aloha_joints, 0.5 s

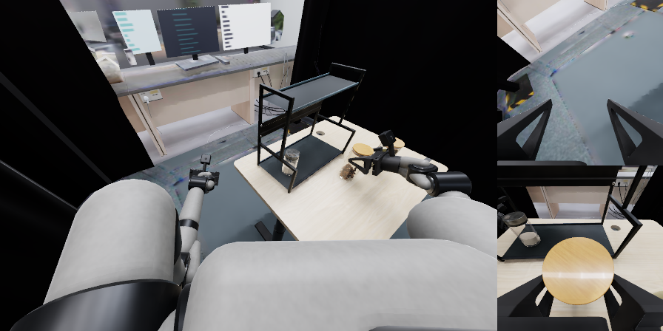R joints 22 43 38 -120 29 30 -55, 515 -360 109, 75 52 -41, 57 -82 -1, 66. L joints 5 14 1 -97 -1 40 0, 598 286 -77, 75 15 -65, 0 -98 -22, 89. Torso joints 440. Base. Camera 62 60 536, 70 1 -71, -1 -100 -2
[0.082, 0.236, 0.015, -1.685, -0.015, 0.696, 0.001, 0.99, 0.379, 0.750, 0.660, -2.101, 0.502, 0.521, -0.959, 0.73, 0.440, 0.000, 0.000, 0.000]

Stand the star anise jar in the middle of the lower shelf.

[0.082, 0.236, 0.015, -1.685, -0.015, 0.696, 0.001, 0.99, 0.324, 0.774, 0.699, -2.166, 0.544, 0.632, -0.970, 0.28, 0.440, 0.000, 0.000, 0.000]
